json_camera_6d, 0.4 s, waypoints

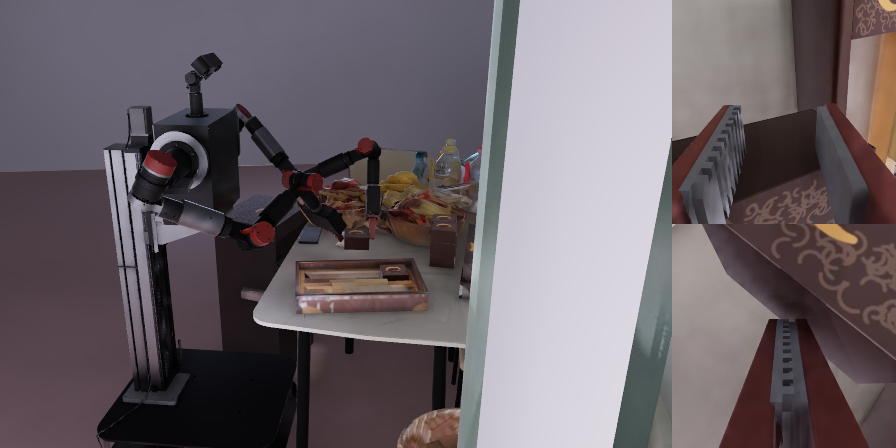R 12 47 2081, 46 62 64, 64 26 -72, 0. L 124 37 2088, -3 99 -12, -1 -12 -99, 28. Camera 870, 0 -94 -34
{"right": {"position": [0.012, 0.047, 2.081], "rotation": [0.610, -0.743, 0.274, 0.642, 0.262, -0.720], "gripper": 0.000}, "left": {"position": [0.124, 0.037, 2.088], "rotation": [1.000, 0.024, -0.018, -0.015, -0.119, -0.993], "gripper": 0.028}}

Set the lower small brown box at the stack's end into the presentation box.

{"right": {"position": [0.011, 0.051, 2.076], "rotation": [0.607, -0.750, 0.263, 0.636, 0.259, -0.727], "gripper": 0.000}, "left": {"position": [0.119, 0.040, 2.083], "rotation": [0.999, 0.036, -0.006, -0.002, -0.119, -0.993], "gripper": 0.026}}
